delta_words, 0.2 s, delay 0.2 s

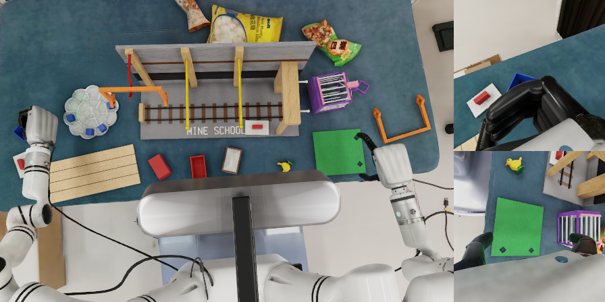R 367 978 135, -42 85 30, -17 -40 90, 105, tips -2 71 141, -9 166 143, -18 70 92, -34 75 80, -51 77 69. L -570 1024 231, -70 70 15, 30 10 95, 47, tips 0 92 125, 16 134 147, 20 69 88, 37 74 78, 53 78 69. Camera 1127, 0 99 15, 100 0 0

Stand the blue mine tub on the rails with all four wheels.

L left 5 up 2 near 1 ccw 2 tipright 2 open 7t500501499i500500500
